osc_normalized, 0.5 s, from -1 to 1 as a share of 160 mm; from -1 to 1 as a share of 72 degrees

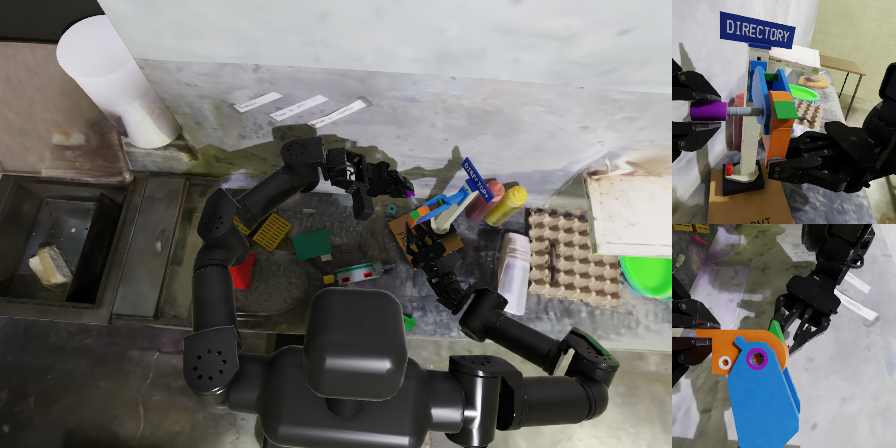R 425 -160 258, 87 50 -4, 50 -87 -1, 8. L 504 -136 321, 1 -88 -47, -24 45 -86, 19. Camera 37 29 1284, 34 2 -94, 8 -100 1

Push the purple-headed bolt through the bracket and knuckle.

[0.000, 0.002, -0.002, 0.000, 0.000, 0.000, 1.00, -0.015, -0.008, 0.003, -0.001, 0.000, -0.002, 1.00]
